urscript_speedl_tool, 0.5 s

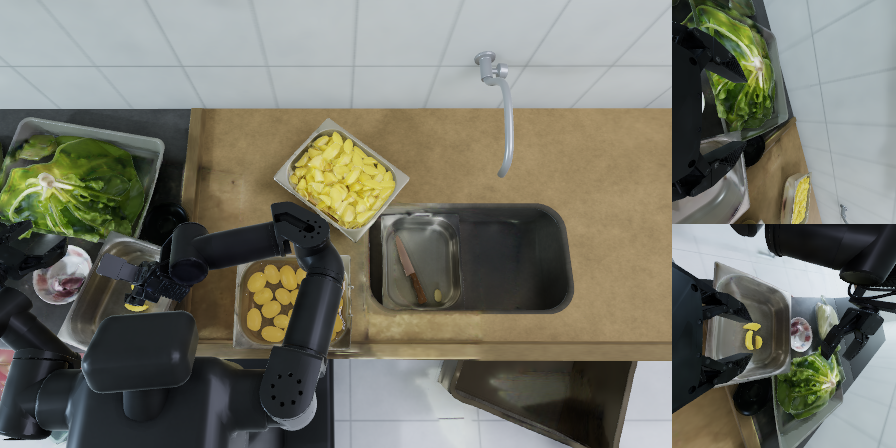R -521 1152 156, -61 79 10, 27 8 96, 59. L -742 1129 297, 32 57 76, 91 4 -41, 103. Camera 1548, 0 96 26, 100 0 0

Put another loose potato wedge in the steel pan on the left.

speedl(in_tool([-0.012, 0.068, 0.015, -0.15, 0.04, 0.34]), a=5) # right
rq_move(111) # right
speedl(in_tool([0.000, 0.000, 0.000, 0.00, 0.00, 0.00]), a=5) # left
rq_move(0) # left
